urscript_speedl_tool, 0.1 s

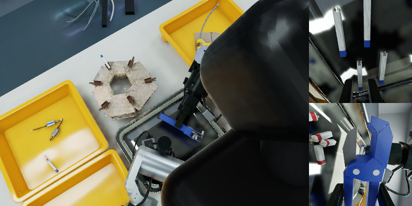R 84 837 219, -46 35 -82, -17 -94 -31, 45. L 5 871 59, 0 100 0, 97 0 26, 19. Camera 891, 0 94 34, 100 0 0

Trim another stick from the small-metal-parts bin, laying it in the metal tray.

speedl(in_tool([0.000, 0.000, 0.000, 0.00, 0.00, 0.00]), a=5) # right
rq_move(81) # right
speedl(in_tool([-0.004, 0.001, -0.054, 0.00, 0.00, 0.00]), a=5) # left
rq_move(174) # left
